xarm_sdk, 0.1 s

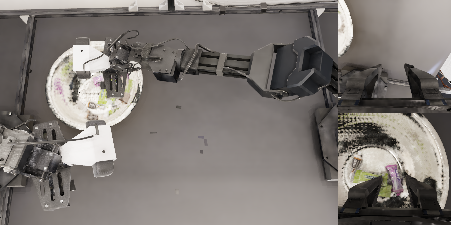R 201 195 45, 18 58 -79, 97 4 25, 44. L -78 218 186, 1 1 -100, -97 -22 -2, 43. Camera -167 4 787, 33 1 -95, -2 -100 -2
right.set_servo_cartesian([200.7, 195.4, 45.3, 162.6, -33.8, 102.0])
right.set_gripper_position(625)
left.set_servo_cartesian([-77.5, 218.1, 186.1, -179.1, 0.6, -77.1])
left.set_gripper_position(615)

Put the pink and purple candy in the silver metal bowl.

right.set_servo_cartesian([189.0, 176.0, 83.1, 164.7, -33.3, 99.6])
right.set_gripper_position(622)
left.set_gripper_position(621)
